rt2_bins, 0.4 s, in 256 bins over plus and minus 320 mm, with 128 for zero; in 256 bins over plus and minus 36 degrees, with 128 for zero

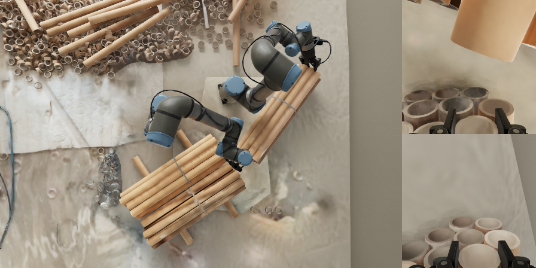R -1 -743 108, -64 -34 -69, -54 -44 72, 46. L -407 -178 95, 0 -10 -100, 78 63 -6, 46. Camera -248 62 1624, 2 -1 -100, -25 -97 1

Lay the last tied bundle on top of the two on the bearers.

0 128 128 137 128 128 128 239 128 128 137 128 128 128 239
